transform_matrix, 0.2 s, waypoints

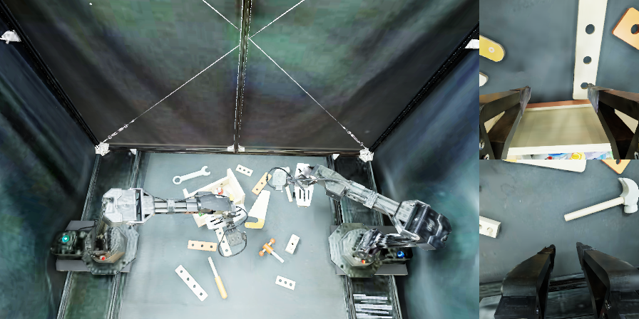R 179 -224 166, 9 11 -99, 99 -8 8, 22. L 96 34 46, 0 0 -100, -39 92 0, 58. Camera -225 26 1227, 45 -3 -89, 1 -100 4
right matrix: 0.067 0.994 0.089 0.179 0.991 -0.076 0.108 -0.224 0.114 0.081 -0.990 0.166; gripper: 0.022
left matrix: -0.920 -0.392 0.003 0.096 -0.392 0.920 -0.003 0.034 -0.002 -0.004 -1.000 0.046; gripper: 0.058

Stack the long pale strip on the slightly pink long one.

right matrix: 0.069 0.994 0.090 0.179 0.991 -0.078 0.108 -0.223 0.115 0.081 -0.990 0.167
left matrix: -0.920 -0.391 0.004 0.091 -0.391 0.920 -0.002 0.037 -0.003 -0.004 -1.000 0.044; gripper: 0.059
